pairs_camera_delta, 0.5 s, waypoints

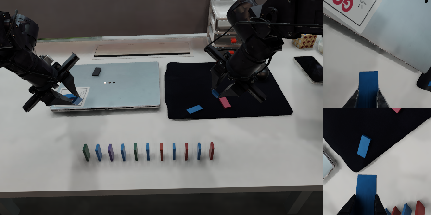R 138 -41 626, -29 47 83, 68 71 -16, 19. L -226 -24 654, 39 44 81, 67 -73 8, 19. Camera 520, -3 -74 -68

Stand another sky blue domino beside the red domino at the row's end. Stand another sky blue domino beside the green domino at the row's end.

R: position x=+29 y=+70 z=-35 rotation rx=-22.8 ry=+7.9 rz=+24.7 grip=-19 | L: position x=-12 y=+66 z=-46 rotation rx=-25.4 ry=-8.5 rz=-24.9 grip=-19
